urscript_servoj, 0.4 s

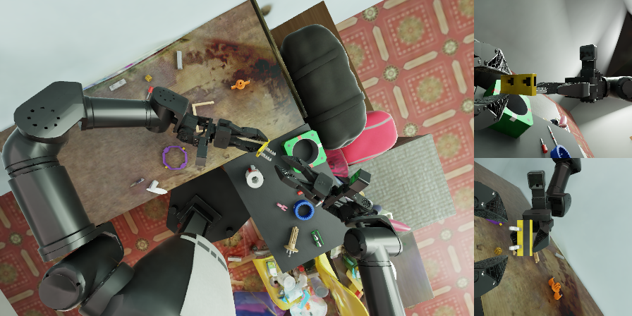R joints 81 -138 -58 -87 -111 15 50, 449 13 191, -13 95 -27, 73 -10 -68, 48. L joints 89 115 48 -101 21 -36 17, 459 93 162, 48 -87 -11, -68 -29 -68, 28. Camera 416 173 819, -8 -7 -99, 66 -75 0
servoj([1.4057, -2.4171, -1.0205, -1.5232, -1.9435, 0.2676, 0.8793]) # right
rq_move(123) # right
servoj([1.5482, 2.0138, 0.8391, -1.7663, 0.3659, -0.6256, 0.3029]) # left
rq_move(179) # left

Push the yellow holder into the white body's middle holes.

servoj([1.3893, -2.4197, -1.0152, -1.5309, -1.9253, 0.2799, 0.8730]) # right
rq_move(41) # right
servoj([1.5110, 1.9025, 0.8004, -1.9803, 0.4265, -0.4782, 0.2917]) # left
rq_move(255) # left
